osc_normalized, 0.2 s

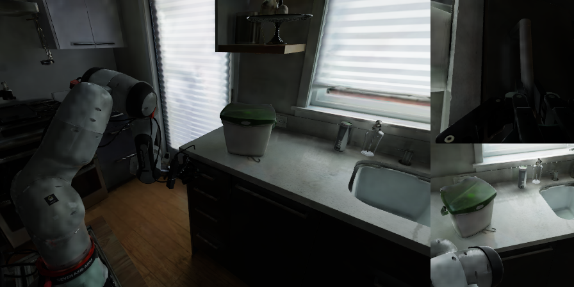R 596 156 -76, 84 -44 -31, -36 -5 -93, 15. Camera 27 -575 548, 61 66 -44, 73 -68 -1

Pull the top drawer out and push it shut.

[0.069, 0.011, 0.000, 0.000, 0.000, 0.000, 1.00]
